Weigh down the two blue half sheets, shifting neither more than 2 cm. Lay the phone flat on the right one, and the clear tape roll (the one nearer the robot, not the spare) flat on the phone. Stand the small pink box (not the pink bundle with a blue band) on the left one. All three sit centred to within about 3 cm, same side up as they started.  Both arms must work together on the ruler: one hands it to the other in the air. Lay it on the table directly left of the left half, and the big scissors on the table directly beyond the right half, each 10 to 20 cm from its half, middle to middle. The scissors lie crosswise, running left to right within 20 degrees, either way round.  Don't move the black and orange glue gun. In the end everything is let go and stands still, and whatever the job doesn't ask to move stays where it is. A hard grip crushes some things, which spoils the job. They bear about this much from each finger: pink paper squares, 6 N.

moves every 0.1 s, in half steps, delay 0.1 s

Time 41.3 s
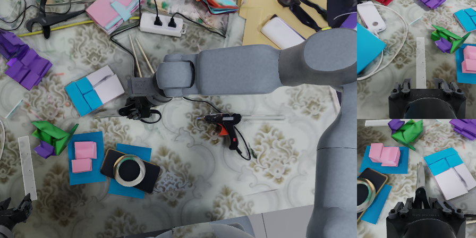C579 R458780314451587495485497599034e572664310 L390766254490587549598500521051e380612202

R482544485
R496528499
R497520493e500522498
R497510495e502516498
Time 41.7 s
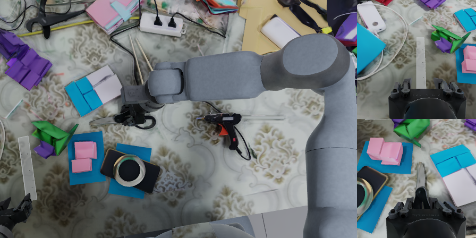C579 R455787311452587494483498599034e566670310 L390766254490587549598500521051e380612202

R497502495
hold
hold
R500500498500502500522
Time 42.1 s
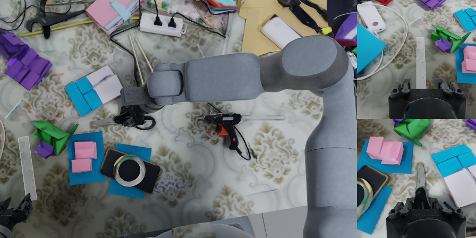C579 R454788311452587494483498598034e566671310 L390766254490587549598500521051e380612202

R500500498500502500522
R510480500498500502518
R520462503500500500505
R540434517
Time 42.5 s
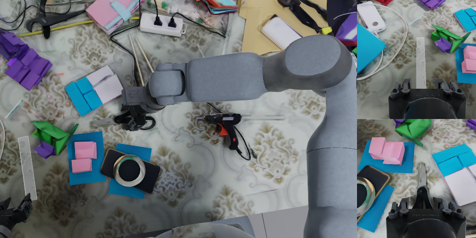C579 R456786311452587493483498599054e568669310 L390766254490587549598500521051e380612202

R551416519
R561414533
R562418539
R553440536
